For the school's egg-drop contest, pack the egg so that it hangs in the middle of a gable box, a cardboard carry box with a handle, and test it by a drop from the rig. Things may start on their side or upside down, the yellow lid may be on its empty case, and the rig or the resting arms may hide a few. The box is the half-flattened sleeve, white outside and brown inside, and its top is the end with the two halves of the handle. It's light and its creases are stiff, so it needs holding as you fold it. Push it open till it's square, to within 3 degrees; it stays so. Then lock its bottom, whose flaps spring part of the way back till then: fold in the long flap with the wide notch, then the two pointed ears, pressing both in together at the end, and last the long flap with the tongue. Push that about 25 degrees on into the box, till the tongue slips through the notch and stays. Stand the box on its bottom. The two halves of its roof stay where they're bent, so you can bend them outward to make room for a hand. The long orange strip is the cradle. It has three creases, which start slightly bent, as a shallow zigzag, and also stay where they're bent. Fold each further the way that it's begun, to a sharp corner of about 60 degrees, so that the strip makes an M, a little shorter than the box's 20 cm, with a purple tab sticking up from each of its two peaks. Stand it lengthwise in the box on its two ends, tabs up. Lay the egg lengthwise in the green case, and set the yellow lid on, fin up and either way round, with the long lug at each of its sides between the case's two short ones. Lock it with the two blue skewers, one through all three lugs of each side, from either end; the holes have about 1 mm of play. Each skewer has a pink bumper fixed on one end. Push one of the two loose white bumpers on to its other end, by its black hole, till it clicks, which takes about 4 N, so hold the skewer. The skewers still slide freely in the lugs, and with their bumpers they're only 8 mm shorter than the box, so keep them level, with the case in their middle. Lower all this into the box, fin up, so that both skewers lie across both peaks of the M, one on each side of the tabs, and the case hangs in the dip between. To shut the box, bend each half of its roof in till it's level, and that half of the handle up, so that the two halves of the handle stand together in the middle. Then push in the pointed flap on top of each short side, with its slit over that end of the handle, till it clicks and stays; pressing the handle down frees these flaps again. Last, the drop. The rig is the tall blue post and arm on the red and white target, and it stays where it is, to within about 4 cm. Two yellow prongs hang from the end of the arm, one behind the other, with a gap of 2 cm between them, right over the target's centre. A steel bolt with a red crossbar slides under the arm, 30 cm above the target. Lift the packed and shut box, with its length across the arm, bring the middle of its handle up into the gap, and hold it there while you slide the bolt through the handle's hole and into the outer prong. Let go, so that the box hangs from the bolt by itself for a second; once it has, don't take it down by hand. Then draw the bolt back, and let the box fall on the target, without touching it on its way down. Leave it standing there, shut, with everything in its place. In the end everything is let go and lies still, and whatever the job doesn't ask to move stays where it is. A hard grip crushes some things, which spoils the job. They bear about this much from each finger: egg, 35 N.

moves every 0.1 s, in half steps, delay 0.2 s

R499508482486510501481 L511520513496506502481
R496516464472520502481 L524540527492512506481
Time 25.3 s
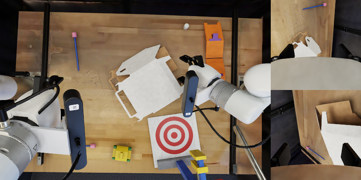C588 R547674277449567554507565425089e668579244 L454620250506588548508452587089e348582234

R490524438458534503487 L531564544487516511486
R489532421446546501500 L539576552485522511500
R486534405444554497500 L542590564483524513500
R486538401442562494500 L548600567479528513500
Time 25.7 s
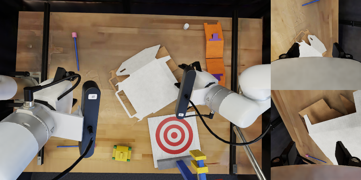C588 R547679267460580544486542410070e663577246 L460629256508591541521459588071e350580237

R482536397447564489500 L548604571479528513500
R484538401451570483500 L548602569479526511500
R481532411461560482500 L550602569479528509500
R484526427469550482500 L550602571480528507500
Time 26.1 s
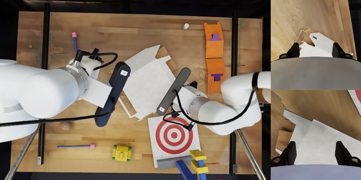C588 R546688246483597520441506420070e649575249 L472649270508596525545474585070e361576245

R487518445479536485500 L550602569480528507500
R492514462487524489500 L550600569478530505500
R495506480494512496500 L552596569480528503500
R498500496 L552594569482528501500
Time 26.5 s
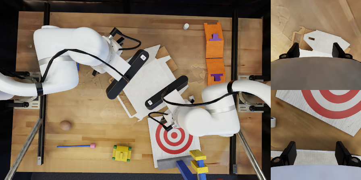C588 R544693231499600502417500445070e635575249 L484670284508599508567489573070e379574255

L546580557484524499500
L537566550486516499500
L534548536490514499500
L528540532492512498500
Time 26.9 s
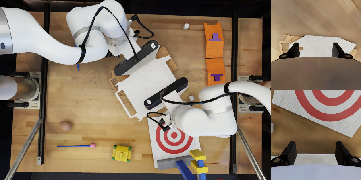C588 R543694230500600500415500448070e633575248 L494688297507600493581498558070e397579267

L517518517496506498500
L504504506
hold
hold
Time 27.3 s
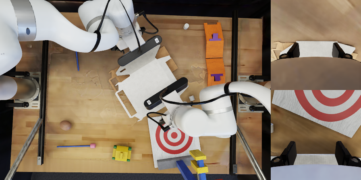C588 R543694230500600500415500447070e633575248 L498695302507599488585500553070e405583274

hold
R500516500 L502522500
R500532500 L502546500
R504550500 L494570496
R502556502 L496580496
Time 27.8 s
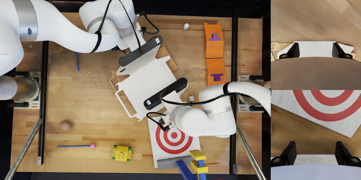C588 R543696230499600500415499447070e632575248 L499698302509599489585499553070e406584274

R506546502 L494566496
R504532502 L496548496
R500516502 L500522500
R502506502 L498508498
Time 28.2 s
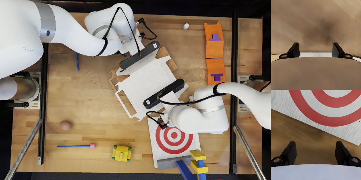C588 R543705230499600500415500447070e626576248 L499711302508599488585499553070e411588278

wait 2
L500502500
L500504500
L500504500
L500506500
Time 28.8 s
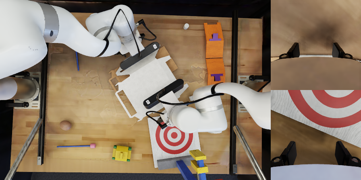C588 R543706230500600500415500447070e625577248 L499713302508599488585499553070e412589278

L500506500
L500506500
L500506500
L498506500
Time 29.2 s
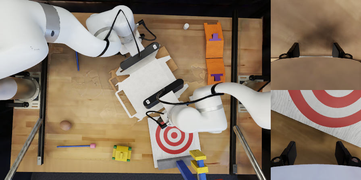C588 R543706230500600500415500447070e625577248 L498714302508599488585500553070e413589279

L500506500
L500506500
L500506500
L500506500
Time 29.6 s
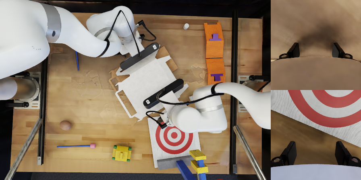C588 R543706230500600500415500447070e625577248 L498715302508599488585500553070e413589279

L500506500
L500506500
L500500500
hold
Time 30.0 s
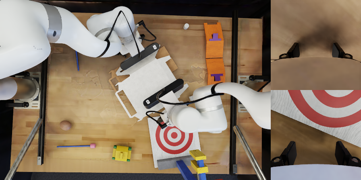C588 R543706230500600500415500447070e625577248 L499716302508599488585499553070e413590279

hold
hold
R493496512 L505496490
R485492525 L511492479
R480488529 L509494485
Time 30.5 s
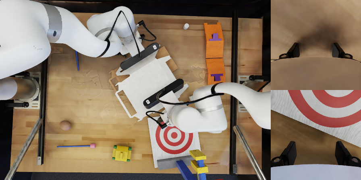C588 R543706230500600500415500447070e625577248 L499716301508599488585500553070e413590279

R482484527 L504498498
R481480525
R481476525
R480480527
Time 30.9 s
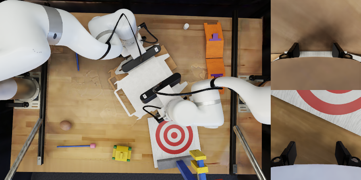C588 R540704236500600500415500447070e624577249 L500715299508599488585500553070e414590278

R478484529
R478492531
R478498531
R482500529
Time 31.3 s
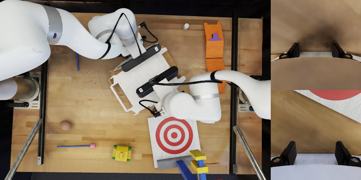C588 R536700242500600500415500447070e624577250 L500715300508599488585499553070e414590278

R484500527
R489500515
R496500504
hold
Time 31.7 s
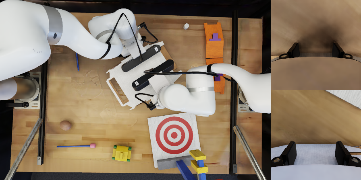C588 R532700247500600500415500447070e622578251 L500715299508599488585500553070e414590278

hold
R498500502
R496500504
R496500506
R496500504
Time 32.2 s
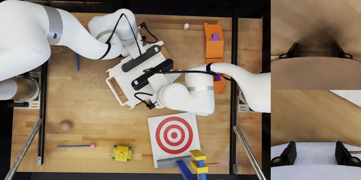C588 R532700248500600500415500447070e622578251 L500715299508599488585500553070e414590278

R496500504
R496500506
R496500506
R496500506
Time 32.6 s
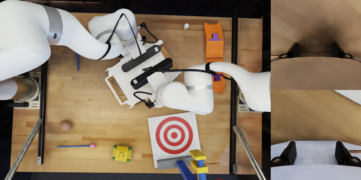C588 R531700249500600500415500447070e621578251 L500715299508599488585500553070e414590278

R496500506
R494500508
R500500500
R500500500
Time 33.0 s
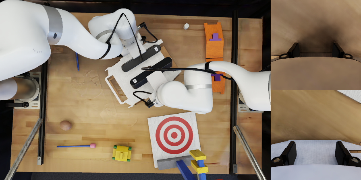C588 R531700249500600500415500447070e621578251 L500715300508599488585500553070e414590278

hold
hold
R505500514500486500500 L486500493500486500500
R514500527500470500500 L471500486500472500500
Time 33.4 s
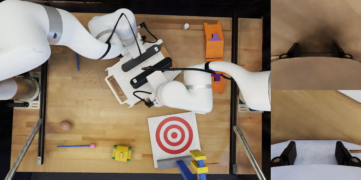C588 R531700249500600500415500447070e621578251 L500715300508599488585500553070e413589278

R518498537500466500500 L459500478500466500500
R517496541500462502500 L454500473500460500500
R513496545500460502500 L456500467500460502500
R513496547500460502500 L460500464500460500500
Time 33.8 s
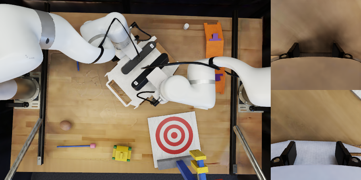C588 R535701254501600500431501428070e623577252 L494715297511599490570499572070e410586275

R507494552500460502500 L464500464500460500500
R503494552500462502500 L466498462500460500500
R499494552500460502500 L472498464500460500500
R495492552500460504500 L476498463500460500500
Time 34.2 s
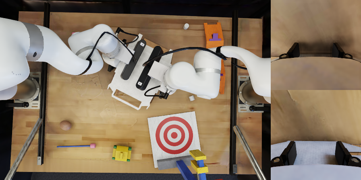C588 R539701264502600500458501409070e625577253 L485715290512599494542500591070e404582269

R491494553500462504500 L482496465502460498500
R487494551500462502500 L484496465502462500500
R485494543500470502500 L488498473500470500500
R486494533500478502500 L497496482500478498500
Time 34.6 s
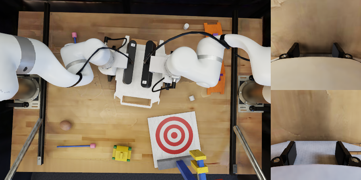C588 R539701275501600500490500400070e625577255 L480715282513599499510500599070e401579264

R489494517500490502500 L502496492502490498500
R490494505 L502496500
R492494500 L504496504
R492496500 L506496504
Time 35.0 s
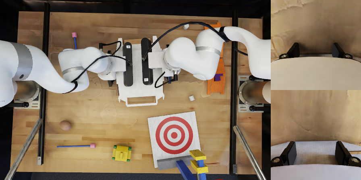C588 R538701280501600500504500400070e623577257 L478716278514599501497500600070e399579262

R492496500 L506496504
R492494500 L506496504
R492494500 L506496504
R492494500 L506496504
R512486501500500502460 L506496504500498500490
R530476502500500502460 L506496504500498500490
R524450501502498502460 L504496504500500498493
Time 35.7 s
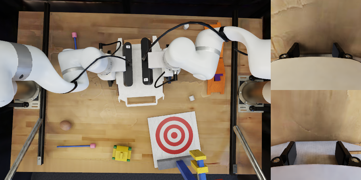C588 R539700280501600500504500400065e624577256 L479716278514599501497500600069e399579262

R510428499502498500460
R478434495508478502472
R457454493514456503488
R447478483520436497500
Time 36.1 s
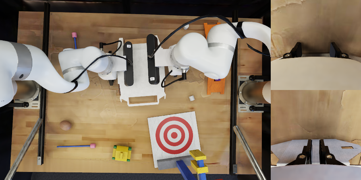C588 R542690281501600502508502400006e632575254 L479715278514599501497500600061e399579262

R437488484526422492500
R431494478527416486500 L480490499
R427492478529414482500 L462482498
R424492477529416476500 L472450498
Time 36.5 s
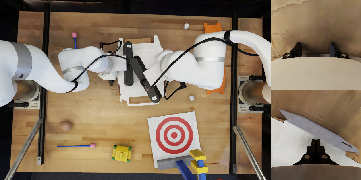C588 R531685279500598519557516420000e627576254 L479714278514599501497500600061e397578261

R427492478528420472500 L488418499
R433494480524430474500 L506390504
R441494482521442475500 L506384504
R459496484515460481500 L523412513498520498500
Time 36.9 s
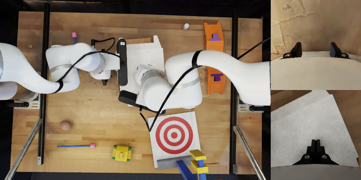C588 R516683276499591541596512474000e615580253 L473702278513599500497500600061e385575259

R469498486509474487500 L538444524496538498500
R486498495506486494500 L553472541492556498500
R494500496 L565486552488574499500
L572492564486580495500
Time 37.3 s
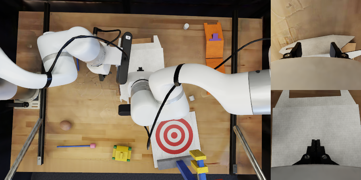C588 R509682274498587550600500503000e608583252 L478687281512599494521503598061e380574258

L580490567483584489500
L582490569481586485500
L584488571481586481500
L578488561485572479500
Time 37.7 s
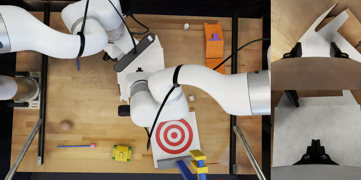C588 R508682274498586550600500504000e608584252 L491686292506597475577511562061e398579266

L571490552485560479500
L550492535489542483500
L538494528493526486500
L519494511496514494500
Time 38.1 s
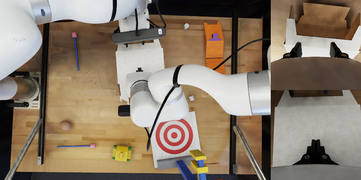C588 R508682274498586550600500504000e608584252 L504685303501592460599504512061e415590278

L508500506
hold
hold
hold
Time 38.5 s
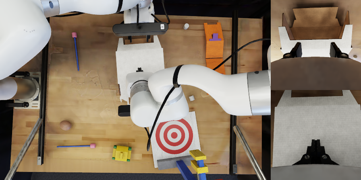C588 R508682274498586550600500504000e608584252 L508684305502591458600500503061e418594282

R506514502500496500500
R510530503500490500500
R514528503500494498500
R512518501
R504510502
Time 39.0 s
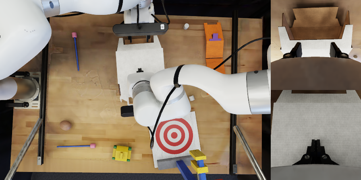C588 R509686273496586550600500508000e608583252 L508684305502591458600500503061e418594282

R504508502
R506508502
R506506502
R504506502
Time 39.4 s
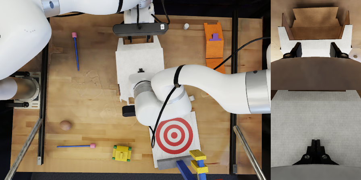C588 R510687273495586550600501508000e608583252 L508684305502591458600500503061e418594282

R504506502
R504506502
R504506502
R504506502
R504506502
R508510502 L500512500500494500500
R510514501 L498526502500490500500
R510514501 L494542498
R508512502 L496548498
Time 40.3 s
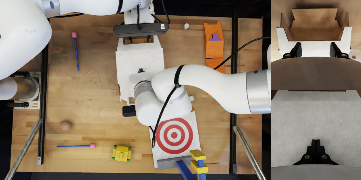C588 R510687273495586550600501508000e609583252 L508686305503591458600499506061e418594282

R508512502 L497548484
R508512502 L500542472
R508512502 L500526464
R508512502 L500512462
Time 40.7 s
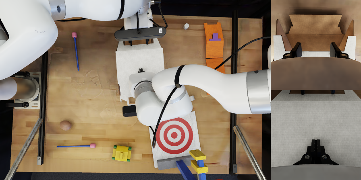C588 R510687273494586550600502508000e609583252 L508695305504591458600499508061e419595282

R508512502 L501502476
R508512502 L499500488
R508512502 L500500496
R508512502 L500500496
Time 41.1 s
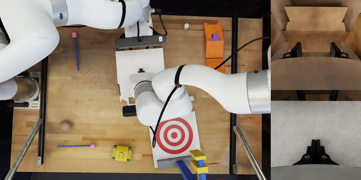C588 R510687273494586550600502508000e609583252 L508697299504591458600500508061e419595281

R508512502 L500500496
R508512502 L500500496
R508512502
R508512502
R508512502
R508512502
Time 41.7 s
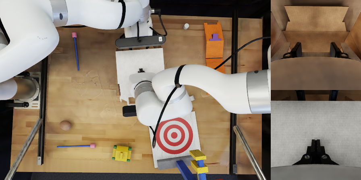C588 R510687273494586550600502508000e609583252 L508697299503591458600500508061e419595281

R510514501 L499506522504500500528
R512514501 L497514546508500500528
R512514501 L485534577514498501519
R512514501 L476548594520498503505
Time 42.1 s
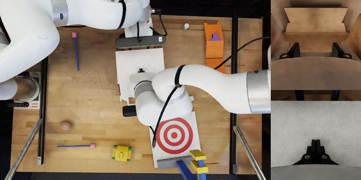C588 R510687273494586550600502508000e609583252 L508698301503591459600500507076e419595281

R510514501 L461546577516498503500
R510514501 L449538559512498501500
R510514501 L430522530506498502500
R510514501 L414508503
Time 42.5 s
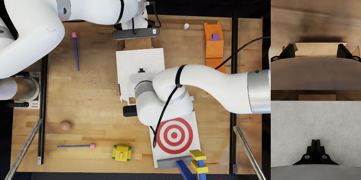C588 R510687273494586550600502508000e609583252 L502707317503596471600499507088e419596283

R510514501 L440508476
R510514501 L467514454
R510514501 L499514448
R510514501 L517512455
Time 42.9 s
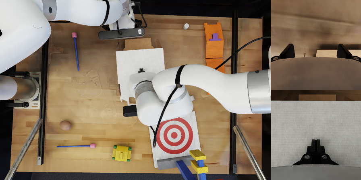C588 R510687273494586550600502508000e609583252 L490709316503596473600499508088e414591282

R510514501 L542508473
R510514501 L559504486
R510514501 L559498478
R510514501 L550496461
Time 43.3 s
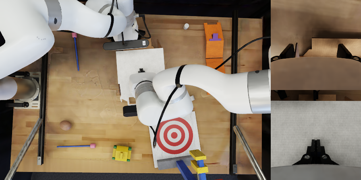C588 R510687273494586550600502508000e609583252 L495711307502596472600500508088e416592280

R510514501 L530496494
R510514501 L514494539
R510514501 L513488583
R510514501 L518486599
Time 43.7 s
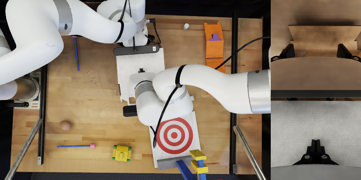C588 R510687273494586550600502508000e609583252 L504711304502596472600500507088e420596280

R510514501 L551488579
R510514501 L579492549
R510514501 L590496525
R510514501 L589496517
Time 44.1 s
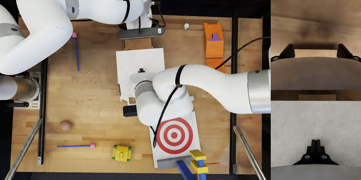C588 R510687273494586550600502508000e609583252 L510709319501596471600501508088e424604287

R510514501 L559500486
R510514501 L532506460
R510514501 L493510452
R510514501 L470512460
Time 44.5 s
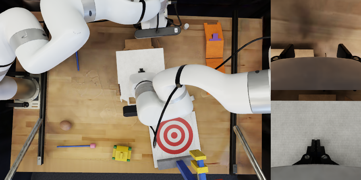C588 R510687273494586550600502508000e609583252 L525710317503596472600500508088e431615288

R510514501 L445506477
R510514501 L431504486
R510514501 L429504486
R510514501 L435506480
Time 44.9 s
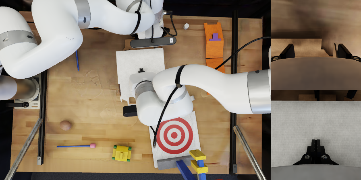C588 R510687273494586550600502508000e609583252 L518710310503596473600499508088e428606285

R510514501 L458504468
R510514501 L480504463
R510514501 L494502464
R510514501 L498502468
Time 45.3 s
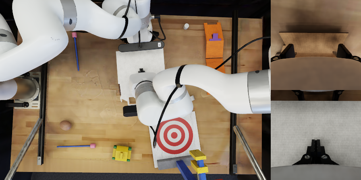C588 R510687273494586550600502508000e609583252 L508711305503596473600499508088e421598282

R510514501 L499502484
R510514501
R510514501 L498500504
R510514501 L498500504
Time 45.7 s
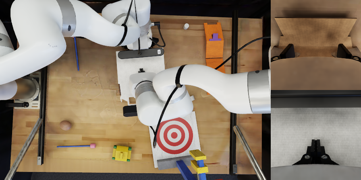C588 R510687273494586550600502508000e609583252 L508711299502596472600500508088e421596280

R510514501
R510514501
R510514501
R510514501
R508514502
R508514502
R510514501 L499494524500500500460
R510514501 L497488546500500500460
R508514502 L497484580502500500460
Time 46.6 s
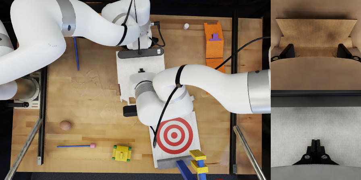C588 R510687273494586550600502508000e609583252 L508711300502596472600500508083e421597281

R508514502 L496482598504500500471
R510514501 L498488594506498498483
R510514501 L499496576506498500492
R508514502 L498520536
